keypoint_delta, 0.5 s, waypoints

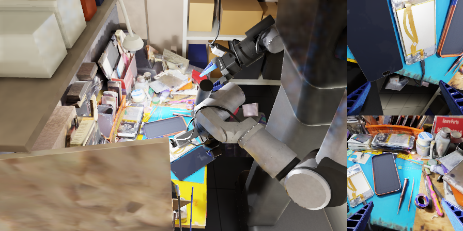R 115 577 790, -80 59 -8, -9 2 100, 103. L 97 669 576, -9 92 38, -40 -38 83, 103. Camera 742, 0 69 72, 100 0 0

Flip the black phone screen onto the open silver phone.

L462475503501568406547472412
